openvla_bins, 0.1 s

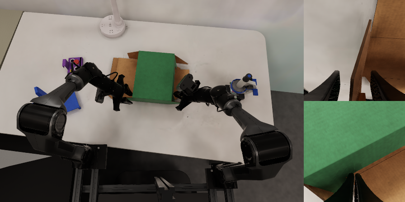R 113 -31 848, -59 -6 80, 58 -72 37, 0. L -101 -11 847, 55 37 75, 7 -92 40, 35. Camera 878, 0 -34 -94

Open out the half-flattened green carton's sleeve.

128 128 128 128 128 128 0 131 127 130 130 129 128 91
